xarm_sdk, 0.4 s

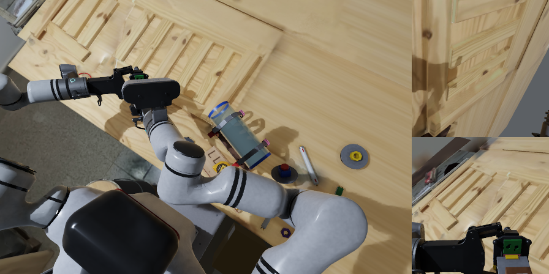R 287 199 246, 26 72 -65, 69 -60 -40, 30. L 328 283 196, 69 -62 -39, 61 21 76, 62. Camera 228 -95 763, 11 19 -97, 54 -84 -10
right.set_servo_cartesian([287.0, 199.4, 245.6, -148.4, -40.7, 27.1])
right.set_gripper_position(393)
left.set_servo_cartesian([328.1, 283.4, 195.6, 116.9, 31.6, 63.1])
left.set_gripper_position(827)

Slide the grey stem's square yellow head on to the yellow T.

right.set_servo_cartesian([287.2, 199.2, 245.5, -148.4, -40.8, 27.1])
right.set_gripper_position(0)
left.set_servo_cartesian([326.6, 284.2, 193.3, 116.8, 31.6, 63.1])
left.set_gripper_position(670)
